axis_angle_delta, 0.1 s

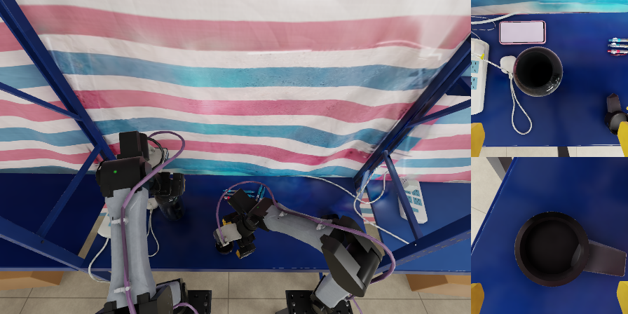R 193 58 70, -9 42 -90, 89 43 11, 93. L 270 275 310, 45 0 -89, -1 -100 -1, 93. Camera -71 71 876, 62 -2 -78, 0 -100 3

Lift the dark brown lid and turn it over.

right position: -0.2 0.9 0.6; rotation: 0.69 0.22 0.69 2.8
